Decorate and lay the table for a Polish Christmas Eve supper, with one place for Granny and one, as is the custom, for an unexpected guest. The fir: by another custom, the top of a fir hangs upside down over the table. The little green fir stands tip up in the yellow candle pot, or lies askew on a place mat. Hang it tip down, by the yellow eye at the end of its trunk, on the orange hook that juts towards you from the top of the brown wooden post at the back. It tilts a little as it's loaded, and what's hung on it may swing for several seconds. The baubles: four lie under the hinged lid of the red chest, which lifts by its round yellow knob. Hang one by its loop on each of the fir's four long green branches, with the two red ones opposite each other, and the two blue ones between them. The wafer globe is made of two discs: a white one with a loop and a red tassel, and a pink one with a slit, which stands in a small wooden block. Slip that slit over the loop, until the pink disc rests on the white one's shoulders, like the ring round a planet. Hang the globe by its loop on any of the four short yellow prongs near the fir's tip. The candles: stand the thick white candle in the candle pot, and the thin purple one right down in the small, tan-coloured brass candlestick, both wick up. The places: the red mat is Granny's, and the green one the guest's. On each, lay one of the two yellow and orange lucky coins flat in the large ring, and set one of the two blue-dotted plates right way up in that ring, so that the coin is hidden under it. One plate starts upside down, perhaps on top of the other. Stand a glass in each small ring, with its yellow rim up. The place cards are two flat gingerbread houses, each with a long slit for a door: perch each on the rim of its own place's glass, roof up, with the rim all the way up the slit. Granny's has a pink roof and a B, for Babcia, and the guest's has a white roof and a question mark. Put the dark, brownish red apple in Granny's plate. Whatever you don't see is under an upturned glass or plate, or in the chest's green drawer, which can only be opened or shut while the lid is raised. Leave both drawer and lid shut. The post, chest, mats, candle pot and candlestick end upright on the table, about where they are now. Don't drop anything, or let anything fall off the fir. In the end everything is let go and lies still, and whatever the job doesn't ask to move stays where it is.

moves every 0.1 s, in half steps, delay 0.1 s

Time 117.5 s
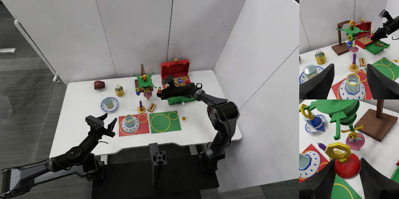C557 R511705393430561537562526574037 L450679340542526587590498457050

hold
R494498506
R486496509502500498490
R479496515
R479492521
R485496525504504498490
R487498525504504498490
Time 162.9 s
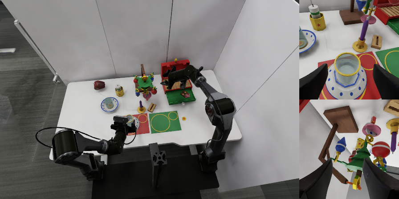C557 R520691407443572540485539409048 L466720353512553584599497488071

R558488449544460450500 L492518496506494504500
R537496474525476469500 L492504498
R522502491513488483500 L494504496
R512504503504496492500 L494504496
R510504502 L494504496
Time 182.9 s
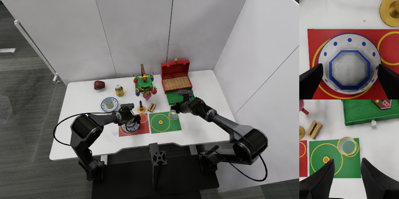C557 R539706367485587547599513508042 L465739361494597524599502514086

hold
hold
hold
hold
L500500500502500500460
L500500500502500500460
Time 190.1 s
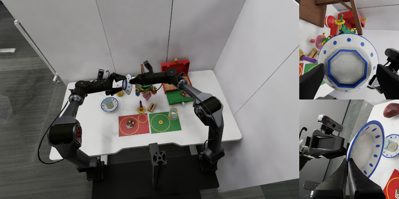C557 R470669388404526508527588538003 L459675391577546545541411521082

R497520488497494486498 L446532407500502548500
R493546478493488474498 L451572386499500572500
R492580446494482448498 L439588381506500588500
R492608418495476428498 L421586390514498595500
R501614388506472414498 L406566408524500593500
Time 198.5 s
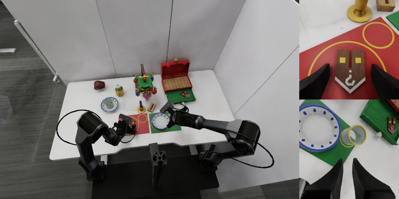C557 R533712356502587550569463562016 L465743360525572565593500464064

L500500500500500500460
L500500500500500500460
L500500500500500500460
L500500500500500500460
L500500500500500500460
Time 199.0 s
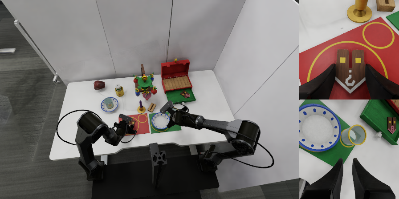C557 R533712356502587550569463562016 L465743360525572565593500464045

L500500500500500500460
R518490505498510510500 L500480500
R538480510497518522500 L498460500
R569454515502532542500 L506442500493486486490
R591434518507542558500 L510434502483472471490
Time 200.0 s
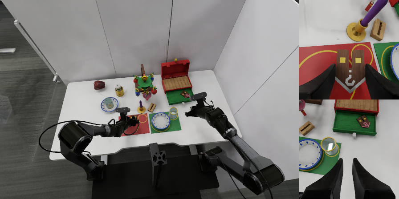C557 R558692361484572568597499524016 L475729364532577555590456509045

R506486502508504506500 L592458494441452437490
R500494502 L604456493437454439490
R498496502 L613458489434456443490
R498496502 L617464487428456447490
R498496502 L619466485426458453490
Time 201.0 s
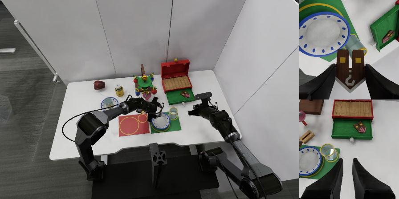C557 R558691361483570569597501523016 L518715368563576516519465592045

L610506501421454468490
L584510500439464477490
L560508497455472484490
L535502490472486491490
L521496485484496493490
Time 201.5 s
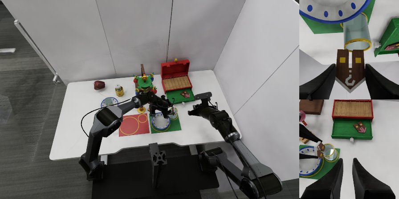C557 R558691361483570569597501523016 L533719372571570508489500599045

L513492483492502496490
L509492482494504498490
L509492482
L509492482
L507496484
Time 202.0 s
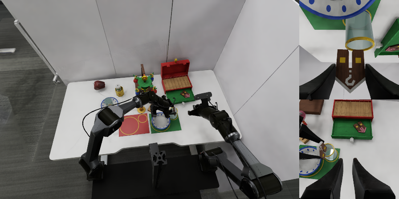C557 R558691361483570569597501523016 L534718371572570506489503599045

L504496490
L502496496
hold
hold
hold
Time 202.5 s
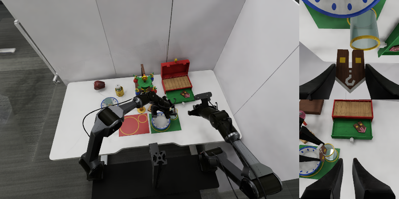C557 R558691361483570569597501523016 L535718370572569504490504599045

hold
L500504500
L500510500
L498516500
L498522500502500502490
L496524500
L496530500
L496532502
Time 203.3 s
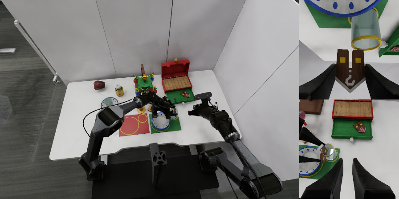C557 R558691361483570569597501523016 L535719369572569504490505599045

L494530502
L494530502
L494530502
L494530502
L494536502
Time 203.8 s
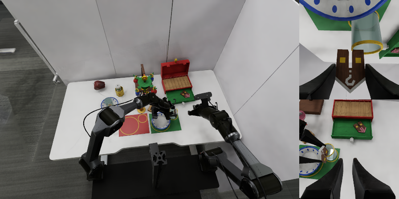C557 R558691361483570569597501523016 L536720369573568504490504599045

L492542502
L492540500
L494536500
L494534500
L494530498
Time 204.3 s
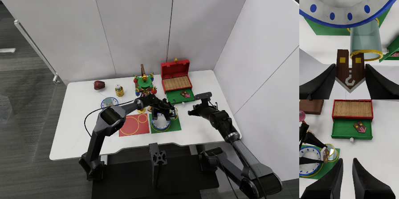C557 R558691361483570569597501523016 L536725370573569505490504599045

L492526498
L492520498
L494518498
L494518498
L494518498
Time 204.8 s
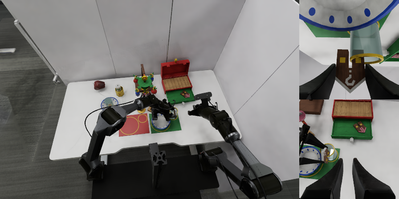C557 R558691361483570569597501523016 L536726370573569505490504599045

L494516498
L496510500
L498504500
hold
hold
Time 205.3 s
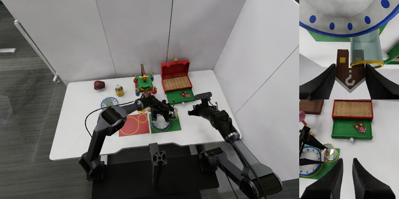C557 R558691361483570569597501523016 L535728369572570505490504599045

L500500500500500500517
L500500500500500500517
L500500500500500500514
hold
hold
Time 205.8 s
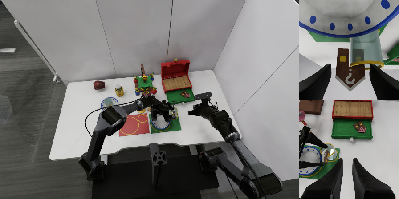C557 R558691361483570569597501523016 L535728369572570504490504599060

hold
L492480500
L482462499
L460442498506502502500
L442422499512504505500
L394442501529518521500
L356470504546532536500
L330500500552544550500
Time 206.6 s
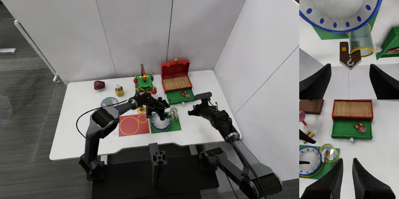C557 R558691361483570569597501523016 L521718368565575508498491600060

L324512502553550558500
L324514506549552562505
L321512510547552566505
L321508520543552570505
L321504528541550572500
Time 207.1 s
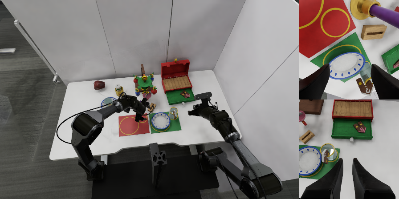C557 R558691361483570569597501523016 L486722368533593518542469585066

L320496540537550574500
L322488548535548574500
L327482560531546573500
L331478568529542573500
L340484579523538563500
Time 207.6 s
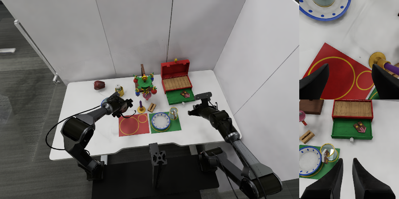C557 R558691361483570569597501523016 L451722378494594533579484559067

L350490587520536555500
L387500575514528535500
L421512559507520520500
L458508534504512510500
L483502519504506504500
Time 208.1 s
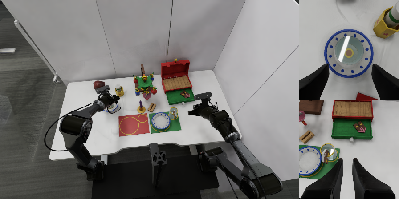C557 R558691361483570569597501523016 L429724390479588542590500544067

L493494514
L495494512
L496494510
L496494508
L496496508
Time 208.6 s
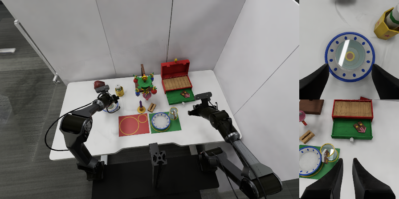C557 R558691361483570569597501523016 L430723391479587544591501542067

L498496506
L498498504
L500498504
hold
hold
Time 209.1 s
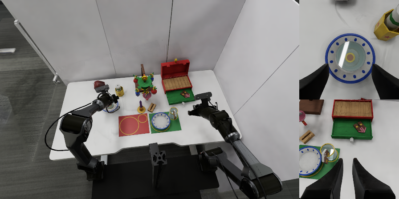C557 R558691361483570569597501523016 L429723391479587545591501542067

hold
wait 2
L498506508
L493514516500498502500
L493522520
L491528520
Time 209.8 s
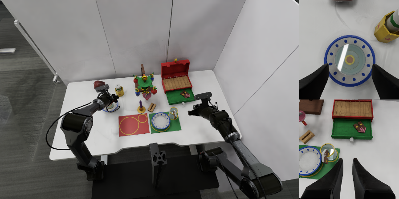C557 R558691361483570569597501523016 L428726394478587544590501543067

L493528518
L493526516
L495522514
L495520512
L498516508
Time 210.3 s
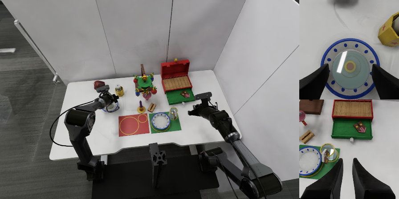C557 R558691361483570569597501523016 L427731396478587544590501543067

L498514506
L498508502
hold
hold
hold
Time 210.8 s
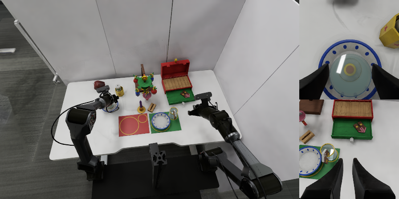C557 R558691361483570569597501523016 L427732397478587545590501543067

hold
L500502498498500500460
L500502498498500500460
L500500498498500500460
L500500498500500500460
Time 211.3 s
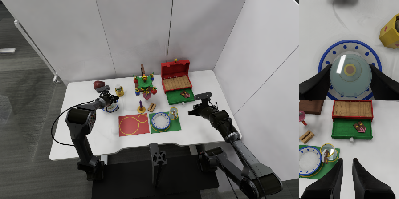C557 R558691361483570569597501523016 L427732397478587545590501543053

L500500498500500500460
R472498505491500514506 L500480498
R442496509483500529506 L502460496
R391486513466502551515 L515424473503492480490
R355482514451502566512 L526390453510482460490
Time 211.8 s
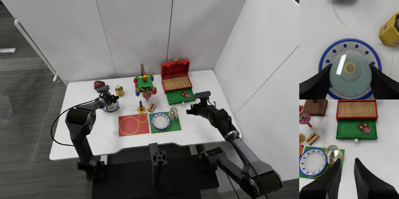C557 R551690363475571565596514523027 L427729396480588543590499544053

R334478507441502571516 L541372430519474439490
R328476502437500571511 L548376408521470425490
R326472494435498567515 L551384400526470419490
R326466490435496565511 L554386402530470415490
R326460486433496563516 L554390412536472416490
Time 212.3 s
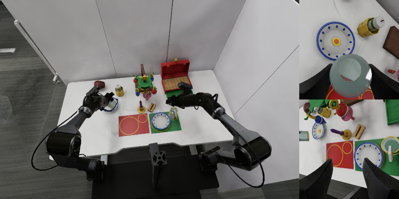C557 R517686365440572534578563504053 L436705378513583554566452558054

R329456482433494561511 L554390420540474416490
R329450476429492561515 L551390430542474418490
R329446474429490559510 L547392434542474416490
R335442473427488559506 L541398442536478416490
R339438471427488557500 L536406446532480415490
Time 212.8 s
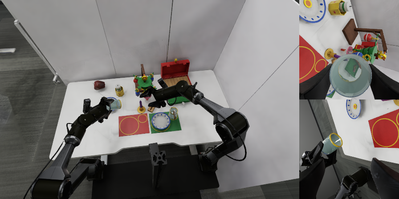C557 R483678364414551504548583470073 L447685362542549576513413548054

R375446474440488545500 L528426459525486433490
R409454478454490536500 L519446469516490451490
R451468484473492523500 L509468482509494472490
R475478487485494513500 L502482490507498488490
R488484489494494508500 L500490494
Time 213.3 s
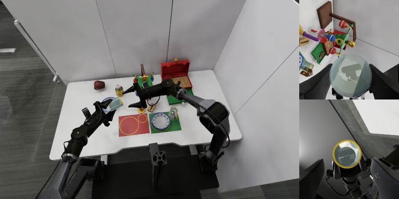C557 R466673362405531490532579448073 L450675356548526584480410539054

R492486490496494506500 L502492496
R495486488498494506500 L502492496
R495488488498494506500 L500492496
R494490490498496504500 L500494496
R496494494 L500496498
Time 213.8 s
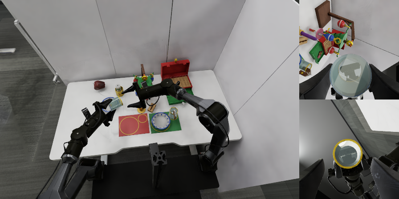C557 R465671361405529488531579447073 L450674356548524584480410538054

R498496498 L500500498
hold
hold
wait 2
R490502498
R480504493500502502500
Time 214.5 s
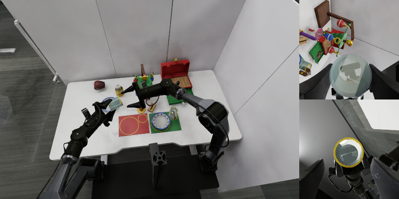C557 R464671361405529487531579447073 L450674356548524584480409537054

R470506493
R466508498
R466512504
R468510505502506500500
R474510507
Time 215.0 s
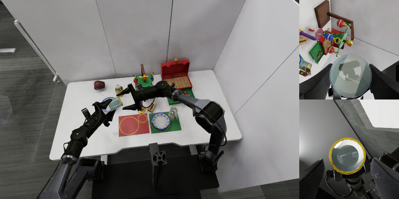C557 R458673358405527486530579446073 L450674356548524584480409537054

R478508507
R482508507
R486506507
R492504508
R496502508
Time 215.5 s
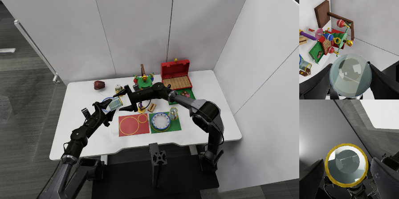C557 R454674358405527487530579446073 L450674356548524584480409537054

R498502508
R500502508
R500500506502502500460
R500500504500502500460
R500500502500500500460
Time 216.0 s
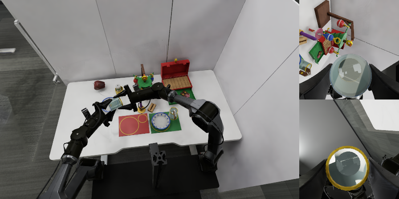C557 R454674359405527488529579447054 L450674356548524584480409537054

R500500502500500500460
R500500502500500500460
R500500502500500500460
hold
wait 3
L500500500500500500520
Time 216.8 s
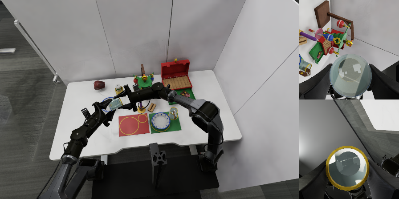C557 R454674359405527488529579447054 L450674356548524584480409537054

L500500500500500500520
L500500500500500500516
R502496498
R502494498
R502496496
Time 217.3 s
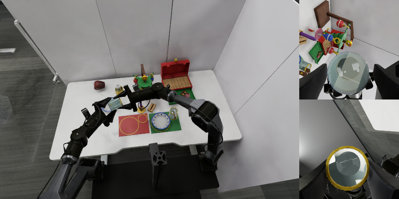C557 R454675359405528488530579446054 L450674356548524584480409537072

R502496496
R502496498 L491498486
R502496498 L481496469498500500500
R500496496 L472506451494502510500
R500496496 L469518437489506520500
R512502507507500488490 L474552449482516547500
R521506517511500476490 L482576465479526571500
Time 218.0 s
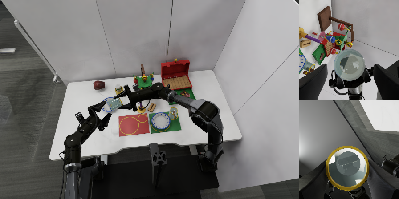C557 R454675359405529488531579447054 L444675347546530583488409540072

R535532528522500453490 L475580481482532587500
R548554536531502435490 L460578492486530593500
R558580541535506426490 L450564502490530594500
R564596539536508422490 L444552509496532592500
R564602537538510422490 L441534517502536592500
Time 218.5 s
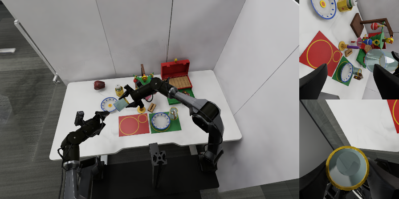C557 R464686365425566499562569461054 L438690344534564569551426544072

R563606535540510422490 L443522523506538592500
R560610537544510422490 L449506532510542591500
R558610543545510424490 L452496538514544589500
R554612538549506424490 L462484544516544585500
R551614534551502426490 L470478547518544581500
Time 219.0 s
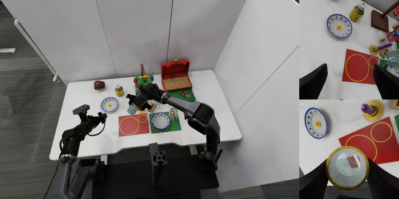C557 R476706371470592525589536473054 L430693348511575566593470519072

R547626520549496428490 L480476543517536563500
R546634510547492428490 L486478535514528547500
R534616506532492449490 L495484526509516526500
R518594503521494471490 L499488518505508514500
R510562504511496486490 L499492514504504506500
